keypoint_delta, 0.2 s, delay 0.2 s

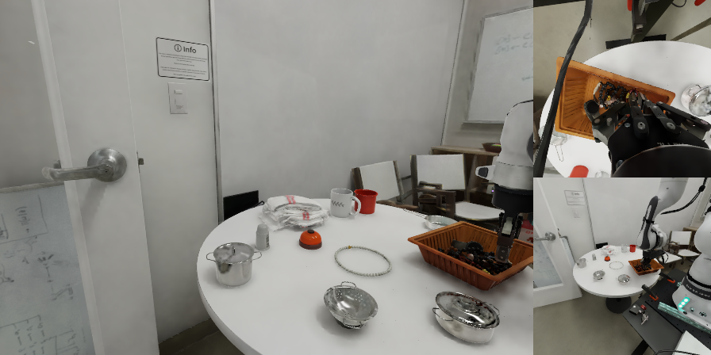R 542 321 554, 1 100 0, -71 0 -71, 7. Camera 403, 0 25 97, 100 -1 0

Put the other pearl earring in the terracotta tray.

R493527522493501496502501507
